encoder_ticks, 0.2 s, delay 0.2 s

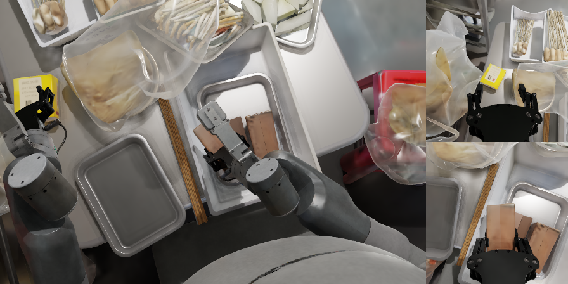R joints -5 12 -41 -119 53 65 -56, 327 -18 111, 50 20 -84, 35 -94 -1, 44. L joints -7 19 1 -125 -79 66 77, 473 306 282, 73 22 -64, 29 -96 0, 69. Camera 175 42 1088, 17 -5 -98, -29 -96 0
1987,2182,1583,697,2653,2790,1405,44,1968,2265,2062,629,1145,2795,2927,69

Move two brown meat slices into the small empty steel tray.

2311,2321,1305,762,2663,2781,1736,41,1968,2265,2062,629,1145,2795,2927,69
